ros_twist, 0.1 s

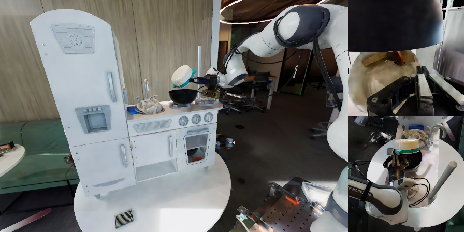R 628 65 157, 0 100 9, -100 0 -1, 6. Camera 3 511 220, 83 -45 -32, -48 -87 -4

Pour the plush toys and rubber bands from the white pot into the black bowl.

twist: {linear: {x: -0.001, y: -0.015, z: 0.042}, angular: {x: 0.33, y: 0.02, z: -0.01}}
gripper: {position: 0.000}
